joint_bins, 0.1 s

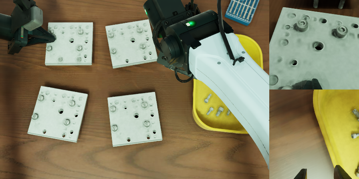R joints 27 114 91 -56 21 48, 403 -129 108, 28 -22 -93, -43 -90 9, 23. L joints 9 150 125 -74 55 98, 484 205 48, 6 -80 -59, -99 -11 5, 0. Camera 142 4 712, 30 -2 -95, 0 -100 2

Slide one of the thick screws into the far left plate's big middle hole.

121 132 134 119 123 134 62 128 128 127 128 128 128 0
